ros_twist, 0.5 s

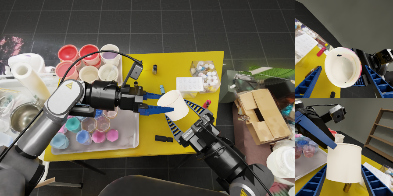R 383 -46 131, 66 73 -17, 75 -62 24, 69. L 391 -11 147, 15 -98 -10, -67 -17 72, 96. Camera 137 0 716, 42 8 -91, 19 -98 0

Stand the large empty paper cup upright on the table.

right_twist: {linear: {x: 0.000, y: 0.000, z: 0.000}, angular: {x: 0.00, y: 0.00, z: 0.00}}
right_gripper: {position: 0.067}
left_twist: {linear: {x: 0.002, y: -0.025, z: 0.002}, angular: {x: 0.03, y: 0.04, z: 0.04}}
left_gripper: {position: 0.071}
